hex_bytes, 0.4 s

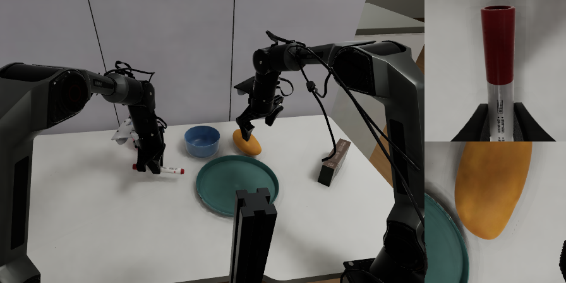R 132 458 660, -1 99 14, 77 -8 63, 91. L -152 510 551, 8 100 -1, 15 0 99, 15. Camera 563, 0 61 79, 100 0 0

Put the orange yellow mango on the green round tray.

8A57CE81783487996C150800800800800800800FFF
